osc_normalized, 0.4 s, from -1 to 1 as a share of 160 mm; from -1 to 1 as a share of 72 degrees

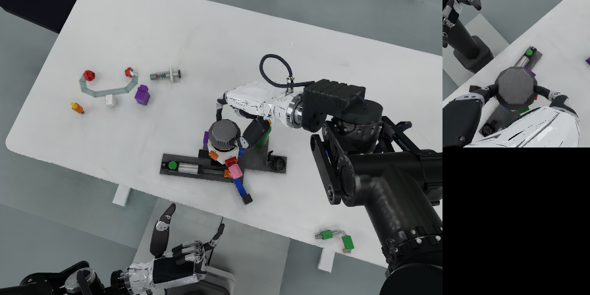R 417 49 213, -45 36 -82, 63 78 -1, 43, tips 0 97 197, -1 169 206, -11 117 143, -31 122 144, -48 129 144. L 246 41 166, 98 -6 19, 1 -95 -32, 92, tips 25 75 196, 26 190 207, 31 119 145, 50 121 142, 66 128 140. Camera 241 -21 760, 25 12 -96, 36 -93 -2

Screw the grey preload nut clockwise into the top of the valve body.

[-0.001, 0.002, -0.013, 0.001, 0.000, 0.001, 1.00, 0.000, 0.000, 0.000, 0.000, 0.000, 0.000, 0.000, 0.000, 0.000, 0.000, 0.000, 0.000, 0.000, 0.000, 0.000, 0.000, 0.000, 0.000, 0.000, 0.000, 0.000, -1.00, 0.000, 0.000, 0.000, 0.000, 0.000, 0.000, 0.000, 0.000, 0.000, 0.000, 0.000, 0.000, 0.000, 0.000, 0.000]
